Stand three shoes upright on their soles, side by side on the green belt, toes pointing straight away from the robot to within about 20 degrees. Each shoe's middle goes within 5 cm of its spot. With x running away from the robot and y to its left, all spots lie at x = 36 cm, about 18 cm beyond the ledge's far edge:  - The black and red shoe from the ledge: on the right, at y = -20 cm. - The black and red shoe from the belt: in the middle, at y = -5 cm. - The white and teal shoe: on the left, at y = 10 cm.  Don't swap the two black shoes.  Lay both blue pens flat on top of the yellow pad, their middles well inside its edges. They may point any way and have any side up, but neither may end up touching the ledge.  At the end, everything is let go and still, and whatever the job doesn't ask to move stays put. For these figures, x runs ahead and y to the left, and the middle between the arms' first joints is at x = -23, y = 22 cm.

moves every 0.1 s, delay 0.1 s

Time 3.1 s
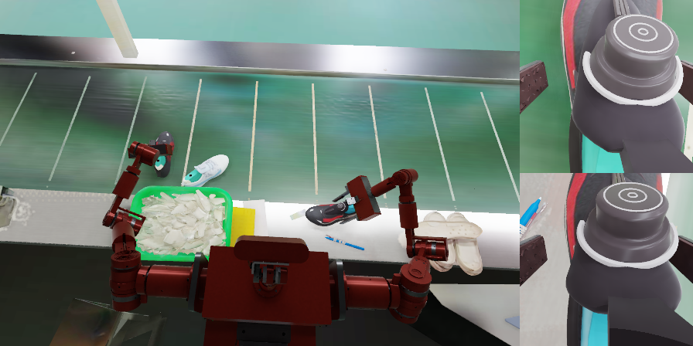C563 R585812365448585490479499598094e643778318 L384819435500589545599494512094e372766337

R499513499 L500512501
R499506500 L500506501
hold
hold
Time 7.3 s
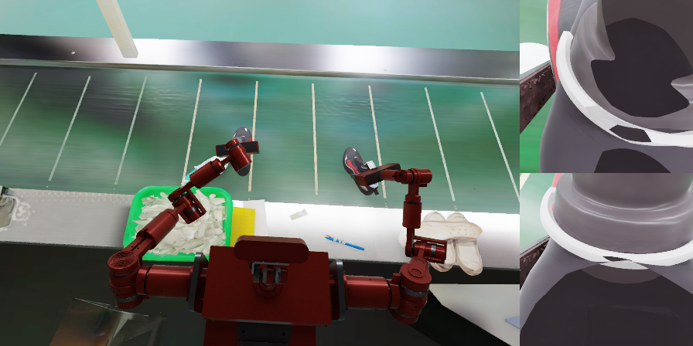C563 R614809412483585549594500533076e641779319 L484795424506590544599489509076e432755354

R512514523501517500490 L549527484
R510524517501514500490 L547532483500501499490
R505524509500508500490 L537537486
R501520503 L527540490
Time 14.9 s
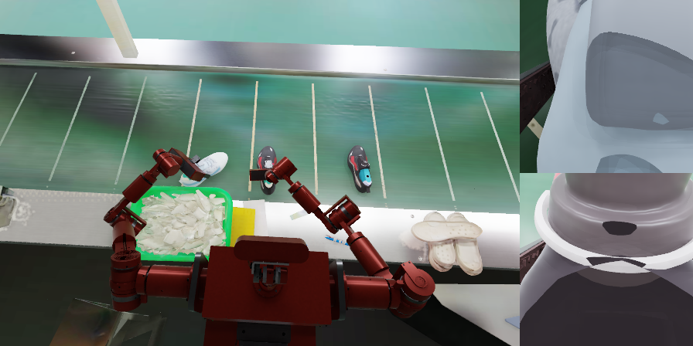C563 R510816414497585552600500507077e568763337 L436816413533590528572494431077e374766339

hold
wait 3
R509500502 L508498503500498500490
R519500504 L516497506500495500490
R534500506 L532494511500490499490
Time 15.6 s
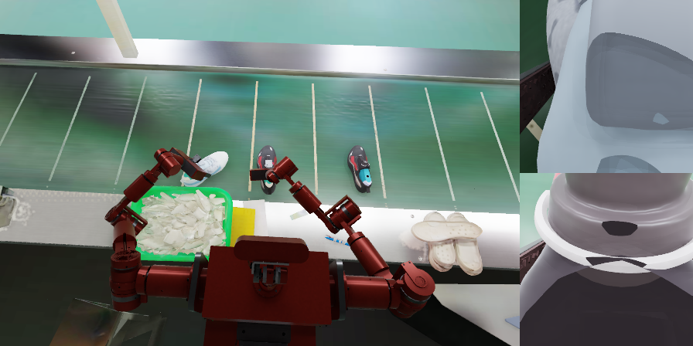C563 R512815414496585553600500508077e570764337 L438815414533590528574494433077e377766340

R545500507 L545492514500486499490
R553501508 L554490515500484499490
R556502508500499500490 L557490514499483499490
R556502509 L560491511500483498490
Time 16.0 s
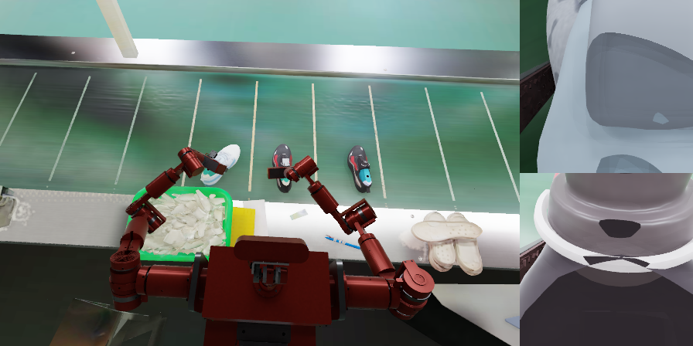C563 R531815417496585553600500508077e585771338 L458812419526590534588492453077e394767347

R556501509e535515494 L561492508500483498490
R556501508e533514492 L560496502500482499490
R556501508 L561497498501482499490
R556501509 L562500492500483498490
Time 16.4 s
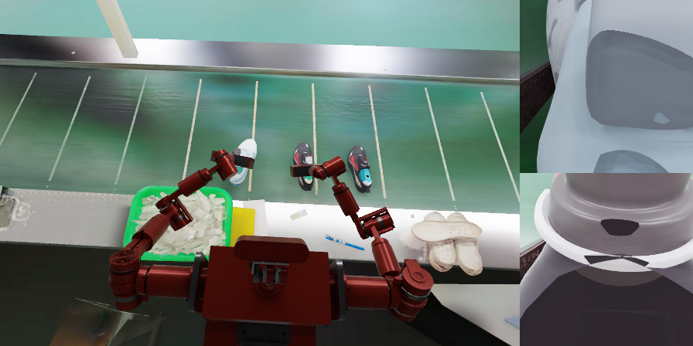C563 R555815420496585553600500509077e602777335 L483810420517590540597490480077e420765350

R556500509 L559501488500483498490
R547506507 L549512489500486499490
R539512506 L540522492501489499490
R523515503 L522524495500494499490
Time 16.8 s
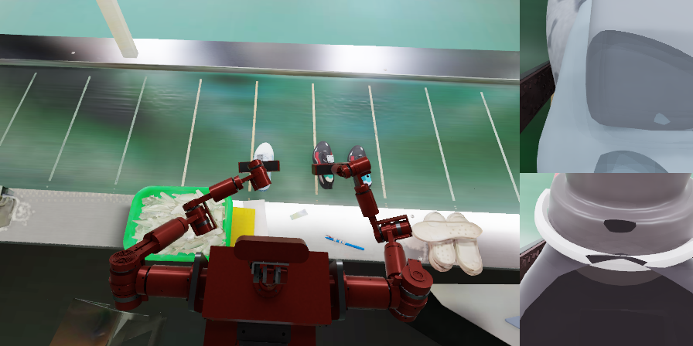C563 R578817422496585553600499508077e616779332 L506815415510590543599488504077e443761347

R510517502e500509491 L505520500
R503514500e496508493 L501515500
R500510499 L500511500
R499504500 L500505500
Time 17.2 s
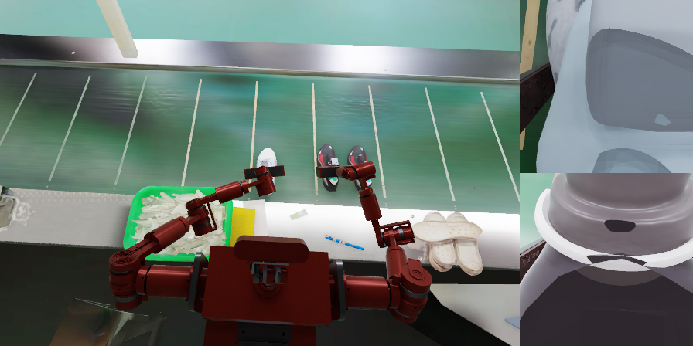C563 R582823423496585552600500508077e618782329 L509823415508590543599487507077e446759347

hold
hold
hold
R500500500500499500518 L500500500500499500519
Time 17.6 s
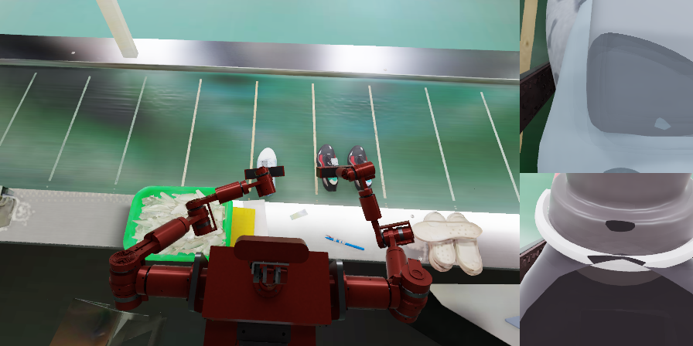C563 R582823423496585553600500508077e618782329 L510823415508590544599487507077e446759347

R500500500500499500518 L500500500500499500519
R500500500500500500512 L500500500500500501512
hold
Le500503498
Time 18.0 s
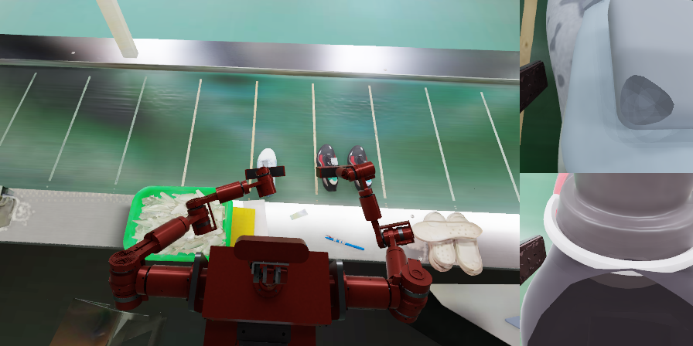C563 R582823423496585553600500509094e618782329 L510823415508589544599488507094e446758347

Le500504498
R501493499 L500492499e500502499
R501485498 L501484498501500500500e499501500
R501471496 L502468496e499496502
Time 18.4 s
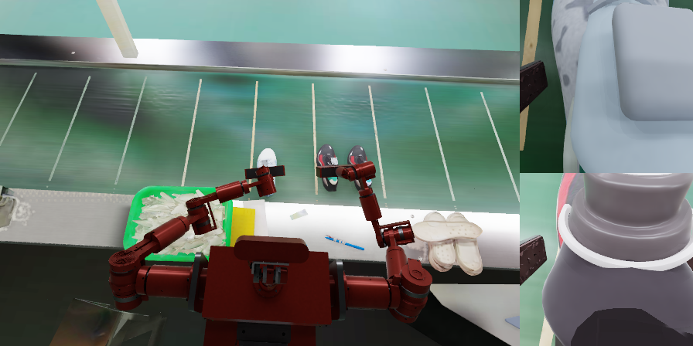C563 R581821423495585553600500509094e618781329 L510820415508589544599488508094e446757348

R502460494501500500500 L502454495502500500500
R502451493502500500500 L499447494
R501447492502500500500 L497444493
R483457492502500501500 L477456493500501502500
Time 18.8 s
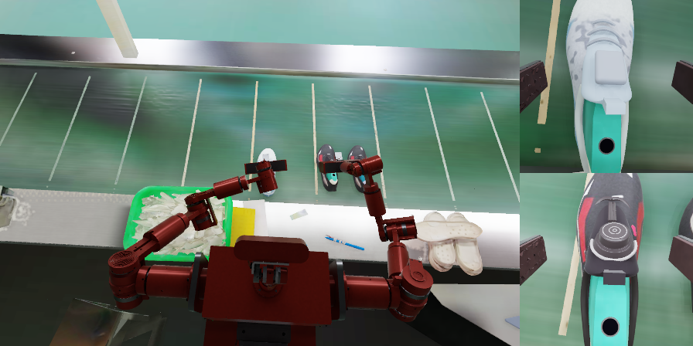C563 R582803420495584555600499509094e618776334 L510800412508588546599487507094e444753350

R465468491e468490513 L458469493498502502500
R452484491500500502500e457495509 L447484494496502502500
R444498492499500503500 L442492495496502503500
R444501493499500502500 L440495495495503503500
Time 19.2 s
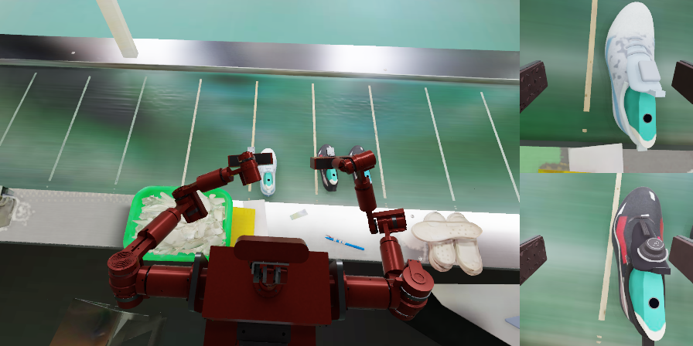C563 R567791417494583555600502508094e607772339 L492788410507590543599490505094e433751355

R444501493499500501500 L441495495495503503500
R443501493499500502500 L441494495496502503500e463506500
R444501494e456493495 L443494494495502503500e464504498
R444501493499500502500e456491494 L443495495495502502500
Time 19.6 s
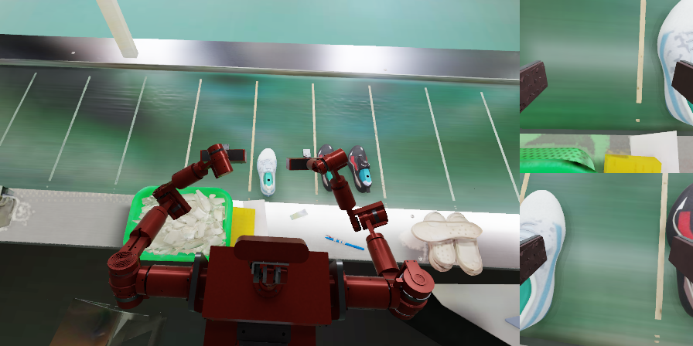C563 R542792415492584554600505507094e590769340 L466785409505593536600494501094e415754357

R443501492 L441495495495502503500
R448501493499499501500 L444494495496502503500
R452501494499499502500 L450494495496502502500
R465500496 L463497496497501502500
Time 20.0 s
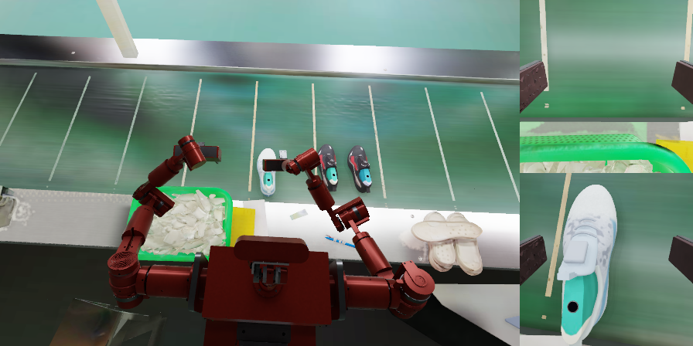C563 R519793413489584553599508507094e573764339 L442783407503595530600498498094e399753356

R479500498 L476498497498501501500
R489499498 L489499498
R498500499 L498500499
hold
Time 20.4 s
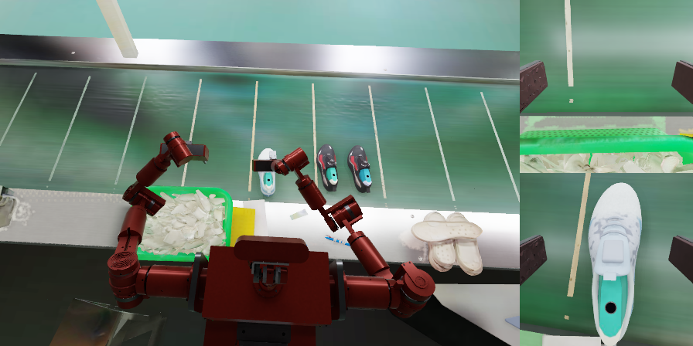C563 R511793412488584553599509508094e567761338 L432782407501596528600499497094e392752355

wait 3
R500507501500501499500
R500515502500501497500
R501529503500500495500
R501541503500500494500
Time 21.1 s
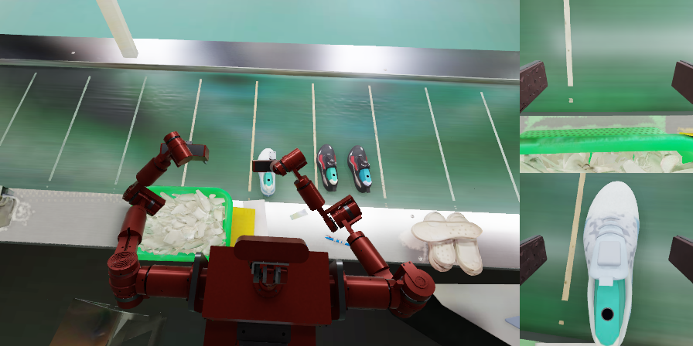C563 R511797414492584553600506507094e567761337 L432782407502596528600499497094e392752355

R499546503500500496500
R498545503
R499536502
R499526501
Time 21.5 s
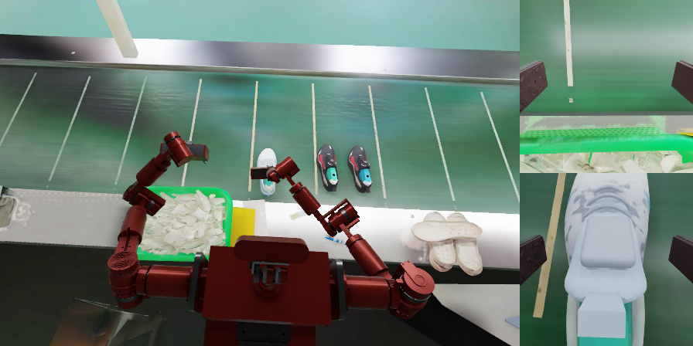C563 R511816415496585553600501507094e566765334 L432782407502596528600499497094e392752355

R499517501
R499512501
R499506500
hold
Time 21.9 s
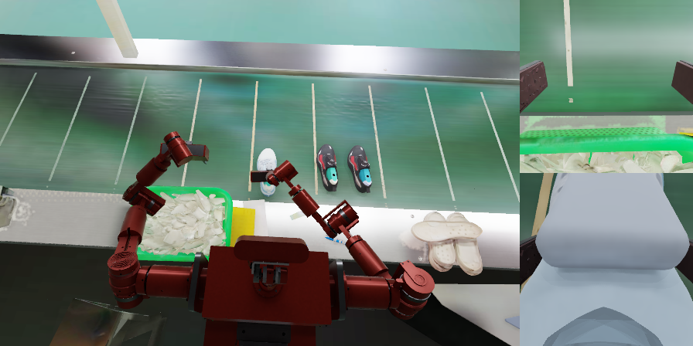C563 R511823416496585553600501507094e567766334 L432782407502596528600499497094e392752355

hold
hold
R500500500500500499460
R500500500500500499460
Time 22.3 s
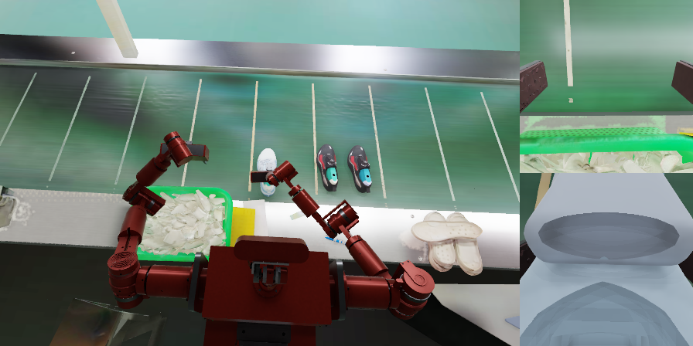C563 R511823415496585553600501507087e567766334 L432782407502596528600499497094e392752355

R500499501501500500460
R500500500500500500460
R500501500500500500460
R500500500500500500460
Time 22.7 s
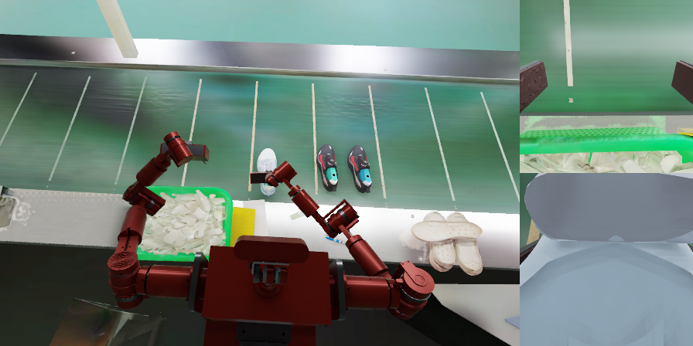C563 R510824415496585553600500507077e567766334 L432782407502596528600499497094e392752355

R500496500
R500492500
R500485500
R500478501
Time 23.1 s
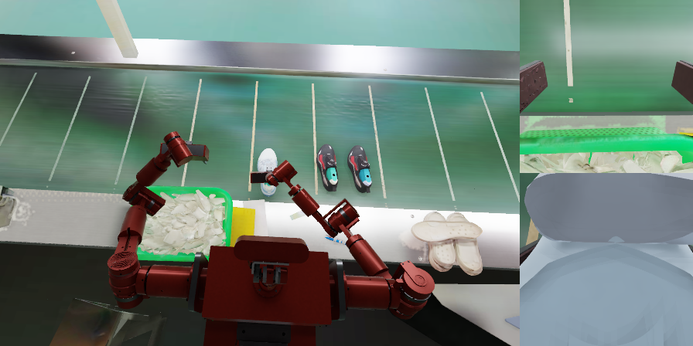C563 R511822414497585552600500506077e567765335 L432782407502596528600499497094e392752355

R499482501
R499488501
R500494501
R500498501
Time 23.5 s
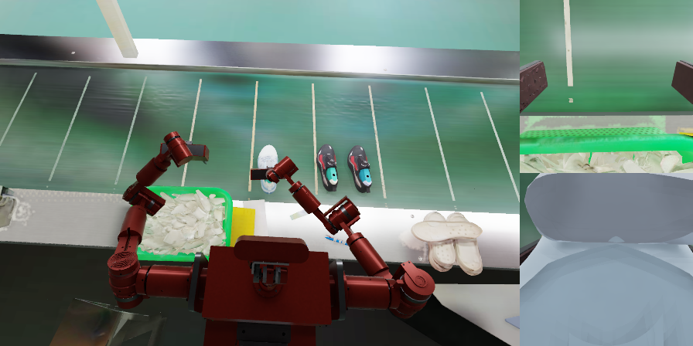C563 R511816415497585552600500506077e567763336 L432782407502596528600499497094e392752355

hold
hold
R507499502
R515499505
R530501510
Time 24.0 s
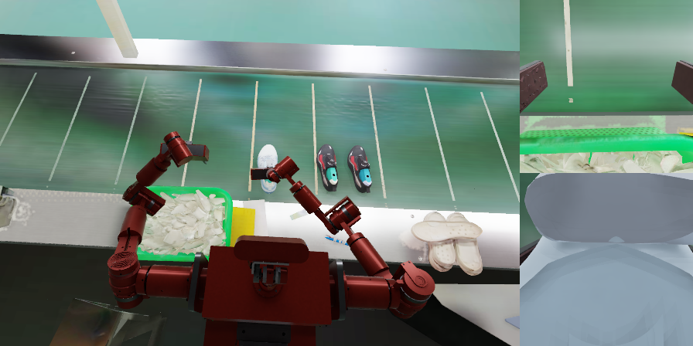C563 R512815415496585552600500507077e570764337 L432782407502596528600499497094e392752355

R542501513500499500490
R550501515
R553501517
R545507515500500500490
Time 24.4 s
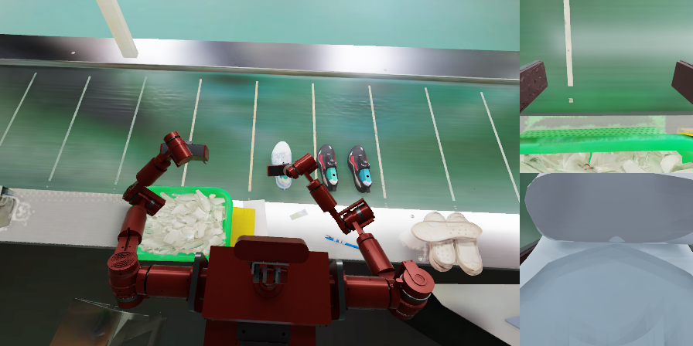C563 R530815420495585552600500508077e582770338 L432782407502596528600499497094e392752355

R537512512
R521515506e511512492
R509517502e501511491
R502514500
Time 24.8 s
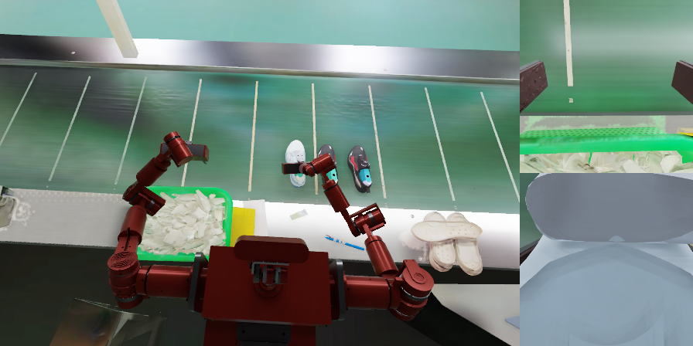C563 R544820424496585552600500508077e592774337 L432782407502596528600499497094e392752355

R501510500
R500504500
hold
hold
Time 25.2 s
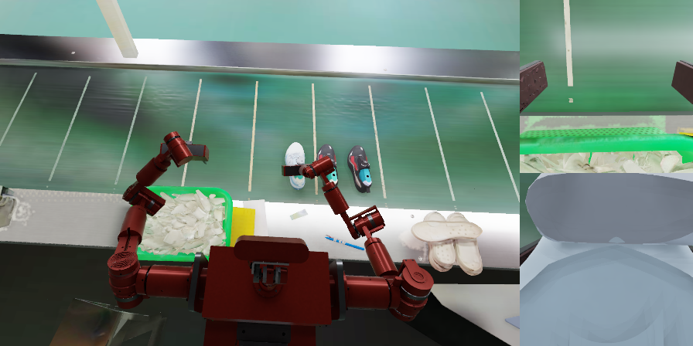C563 R545824424496585552600500508077e591776336 L432782407502596528600499497094e392752355

hold
R500500501500499500518
R500500500500499500518
R500500500500500500512
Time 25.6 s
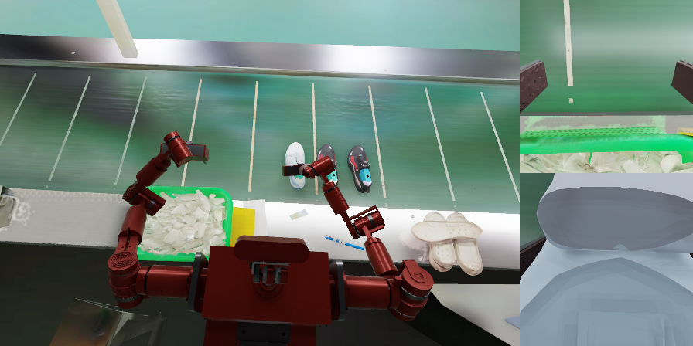C563 R544823424495585553600500509088e591776336 L432782407502596528600499497094e392752355

hold
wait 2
R501491499
R501482497
R501466495502500500500
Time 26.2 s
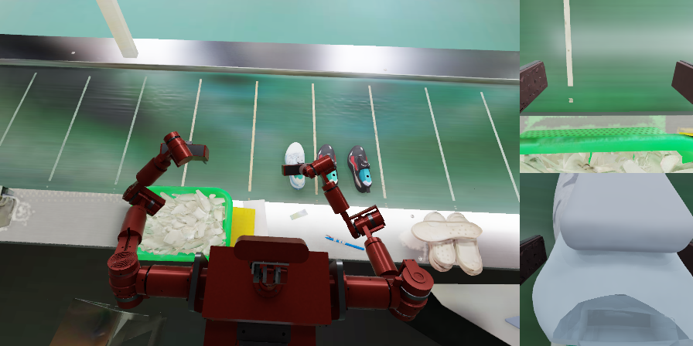C563 R544821424495585553600500509094e592775336 L432782407502596528600499497094e392752355

R502453493
R505447489502498500500
R507444485502497500500e500490507
R518465470499490501500e513506497
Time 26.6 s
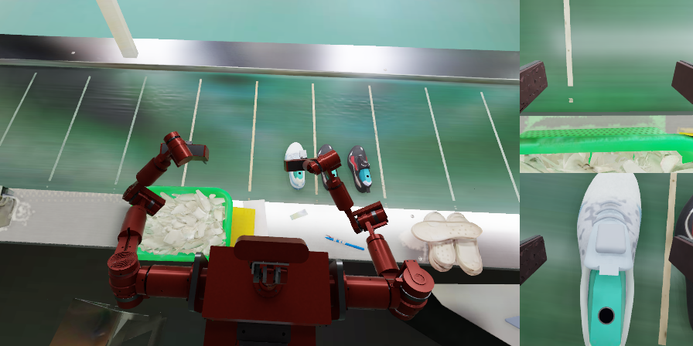C563 R546800420494583555599500511094e594772339 L432782407502596528600499497094e392752355

R527485456497483501500
R532501450496481500500
R532508450496480500500
R533511450496480499500
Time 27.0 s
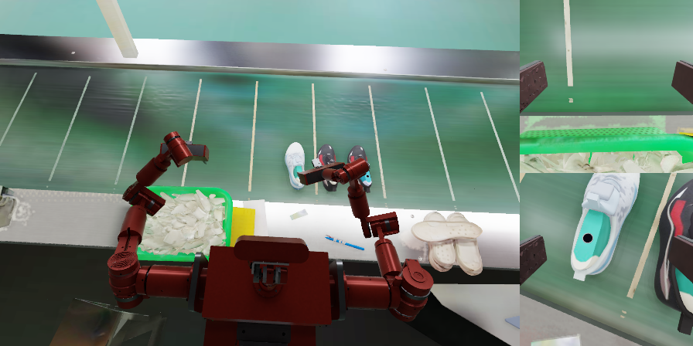C563 R555793401480585549593501536094e606777335 L432782407502596528600499497094e392752355

R532511449496480499500
R533510449496480499500
R533510449496480499500
R533510448496480498500
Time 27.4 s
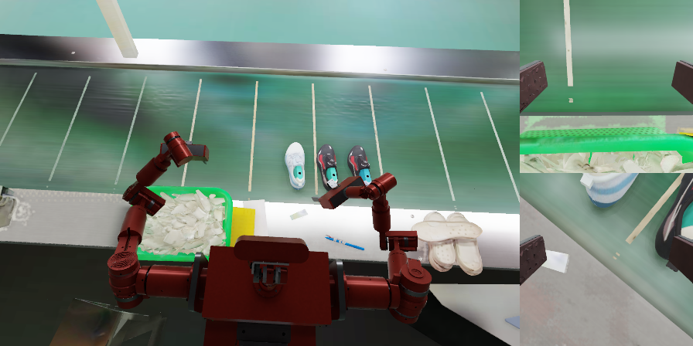C563 R569797378468588536577503564095e622783325 L432782407502596528600499497094e392752355

R532509448496479498500
R532509449496479498500
R533510449497480497500
R531509451497481497500
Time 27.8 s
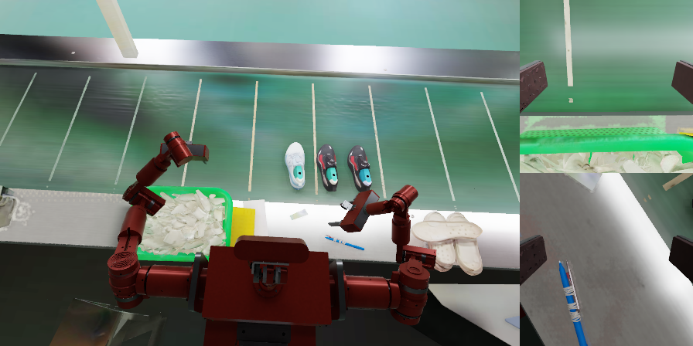C563 R582801355462590519553504585095e636786312 L432782407502596528600499497094e392752355

R529508454497482498500
R522506466498486498500
R515504477498491498500
R507502489499496499500
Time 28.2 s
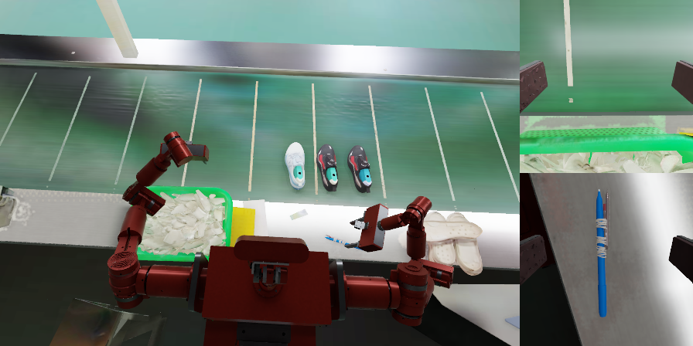C563 R592805337462592506531506595095e647785301 L432782407502596528600499497094e392752355

R502501497
hold
hold
hold
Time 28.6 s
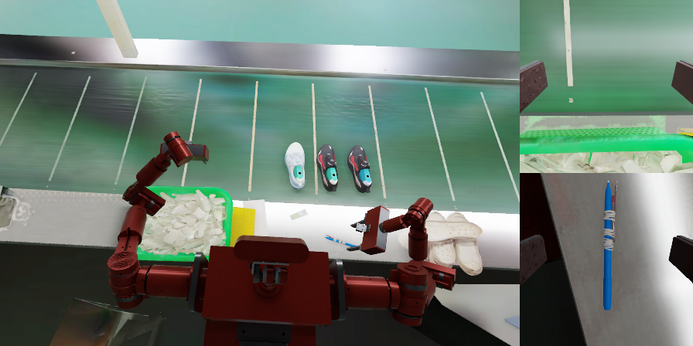C563 R593805336463593505529507595095e648785300 L432782407502596528600499497094e392752355

R501505499500500497460
R502509499500499493460
R503518498499499487460
R505525497499500481467
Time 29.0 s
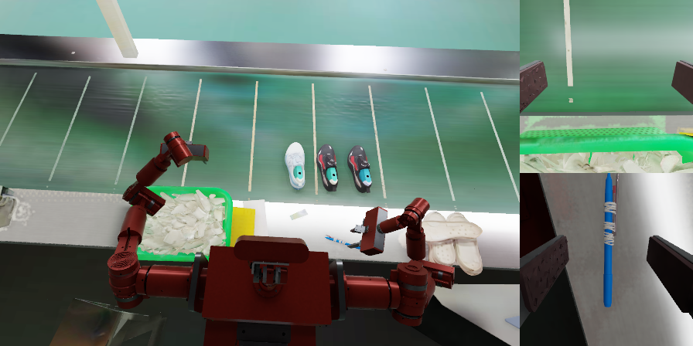C563 R594808335470595504529505596053e647785301 L432782407502596528600499497094e392752355

R504528496499500483480
R503528497500499486493e498500505
R502523498500500491500e504499500
R502517500500500496500
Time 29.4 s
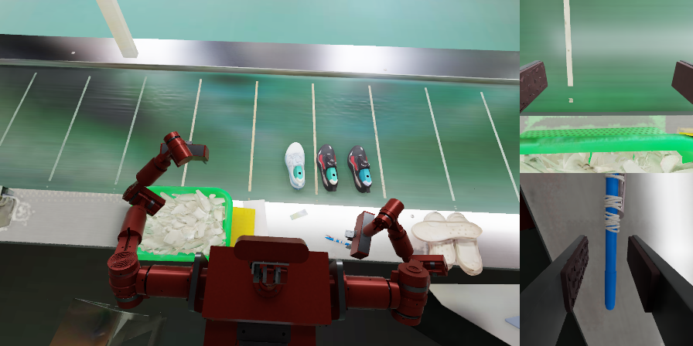C563 R595820333493600502529500596029e644786305 L432782407502596528600499497094e392752355

R501512500
R500508500
R500504500
hold
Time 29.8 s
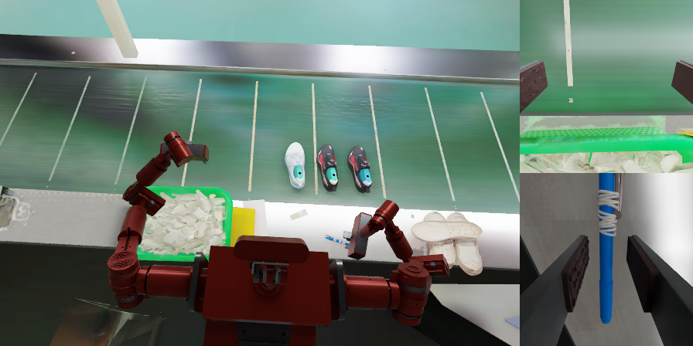C563 R595824334495600503529499596028e645786304 L432782407502596528600499497094e392752355

hold
hold
R500500499500500500472
R500500499500500500472
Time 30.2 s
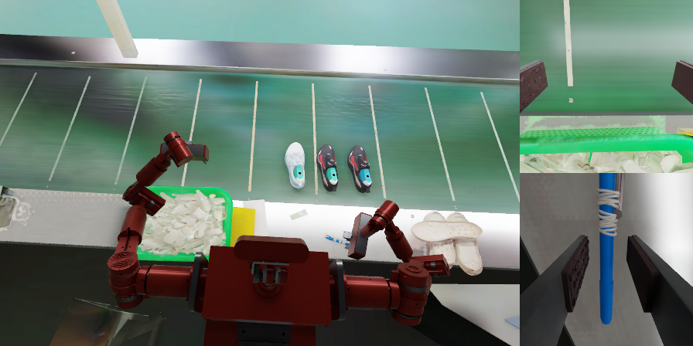C563 R596824334495600503529499596020e645786303 L432782407502596528600499497094e392752355

R500500500500500500489
R500500500500500500492
R500500500500500500492
R500500500500500500492
R500493500
R500485500
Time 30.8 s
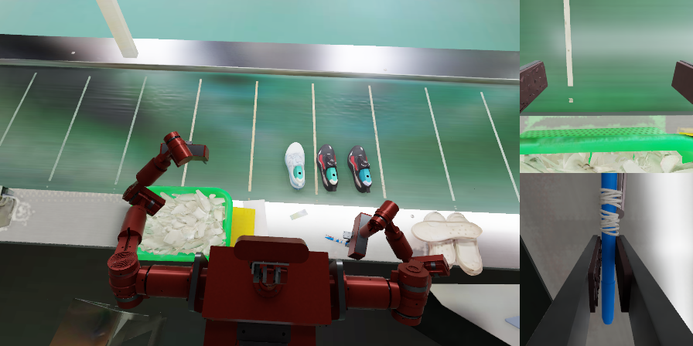C563 R596824333495600502529499596010e644786304 L432782407502596528600499497094e392752355

R500483500
R499483501
R500490501
R500497501e504496503
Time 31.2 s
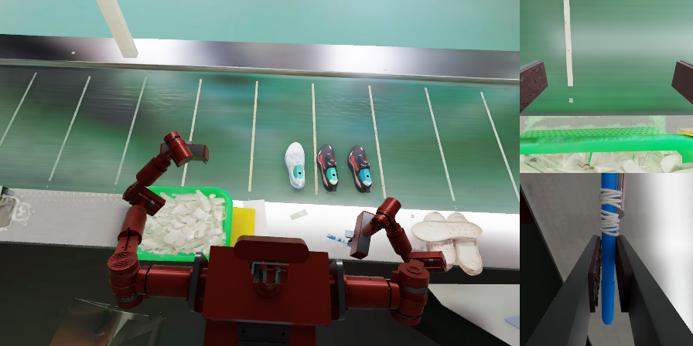C563 R596818333496600502529500596010e643785308 L432782407502596528600499497094e392752355

Re505497501
hold
hold
hold
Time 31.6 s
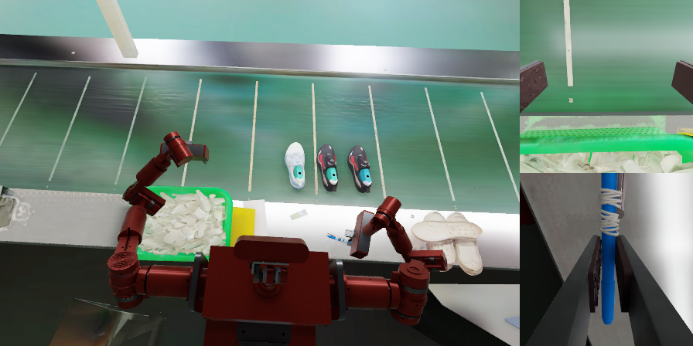C563 R596817333495600502529500596010e642785310 L432782407502596528600499497094e392752355

R492499500499503501492
R484497501498506501492
R468493502497511501492
R455491503496516502492e458501530
R446490503495518503492e454498529
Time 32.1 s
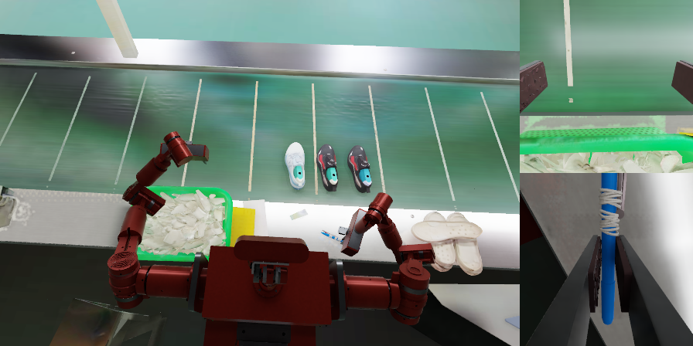C563 R586815334494600499543504590010e632786316 L432782407502596528600499497094e392752355

R442490503495519503492
R440492503495520504492
R439493503495520505492
R440494503496520505492e461494510
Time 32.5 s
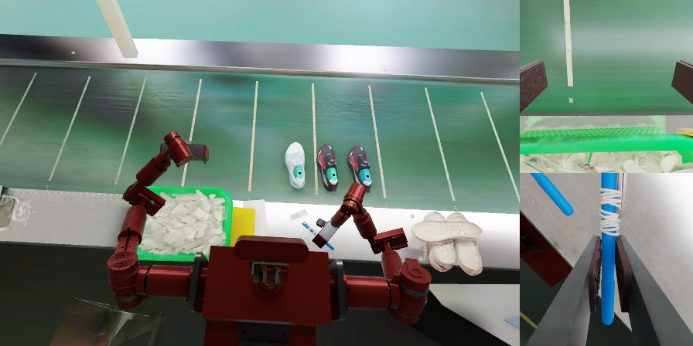C563 R561812336487599494569513572010e611786325 L432782407502596528600499497094e392752355

R440495503496521505492e464493508
R440497504497521505492
R439498503497521505492
R439497503497520506492
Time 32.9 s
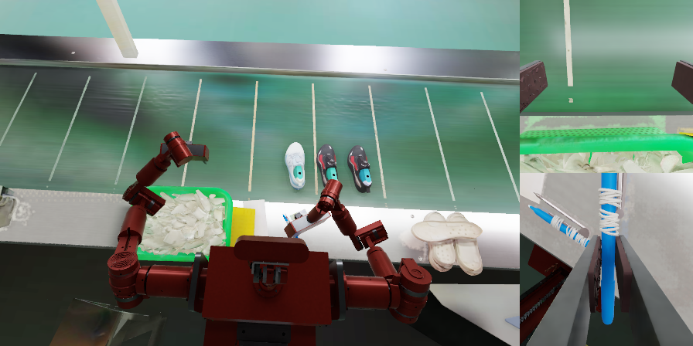C563 R535810339477597495587523544009e594785327 L432782407502596528600499497094e392752355

R440497503498520506492
R440498503498521506492e469494494
R440499503499520506492e471493495
R441502501500517505492
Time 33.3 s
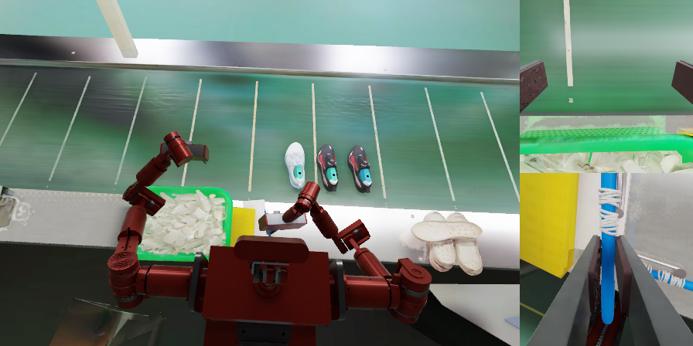C563 R509809342467594501594532513009e578783323 L432782407502596528600499497094e392752355

R441505499500514505492
R451510497500509504492
R461515496500505503492e492491506
R475516498e501492513
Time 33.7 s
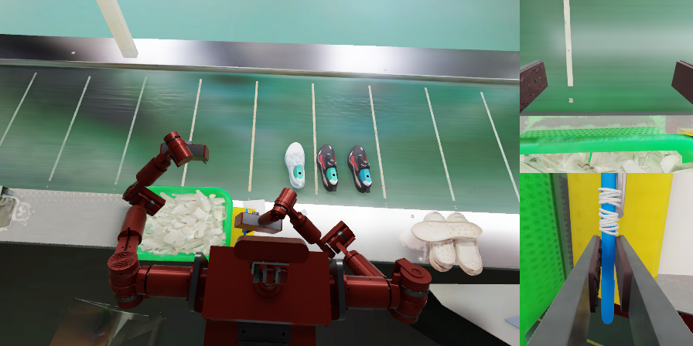C563 R485812342461592507592539496009e567781319 L432782407502596528600499497094e392752355

R488515501
R494512501
R496508500
R498504500e502497505
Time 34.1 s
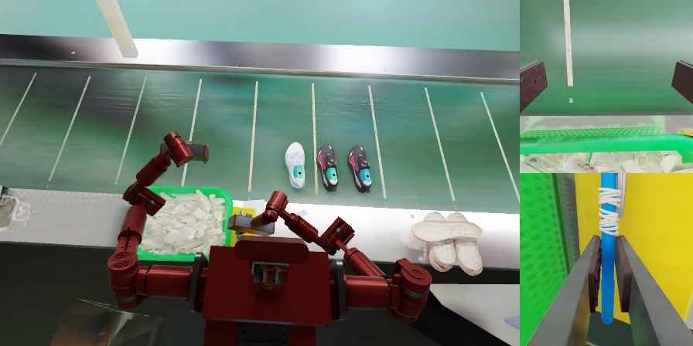C563 R480818343461592508592540495009e567779322 L432782407502596528600499497094e392752355

Re502497505
hold
hold
hold
